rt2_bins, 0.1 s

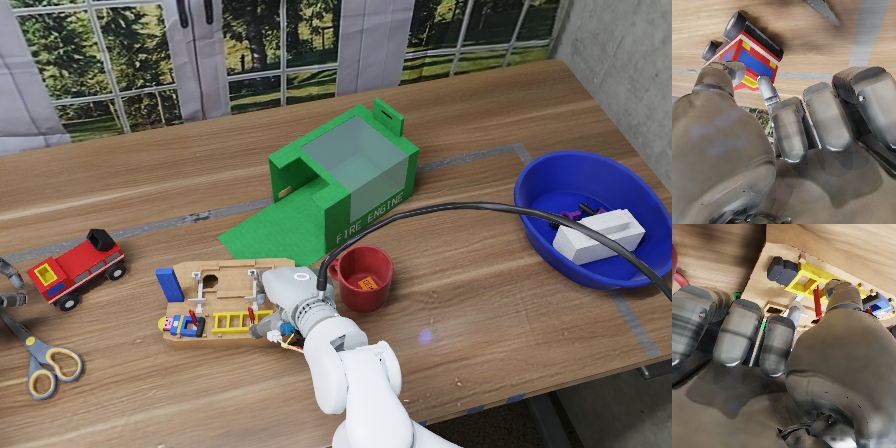R 488 52 65, 18 27 -95, -92 38 -6, 36, tips -59 -139 234, -55 -184 235, -23 -142 136, -2 -144 133, 17 -151 126. L 629 394 79, 10 -52 -85, 92 36 -12, 17, tips -75 149 217, -74 173 217, -45 148 126, -24 150 123, -4 157 116. Camera 39 67 852, 59 -17 -79, -28 -96 0

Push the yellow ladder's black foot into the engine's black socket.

0 128 128 128 128 128 128 153 128 128 128 128 128 128 128 128 128 128 128 128 128 128 128 130 128 129 128 128 128 204 128 128 128 128 128 128 128 128 128 128 128 128 128 128 128
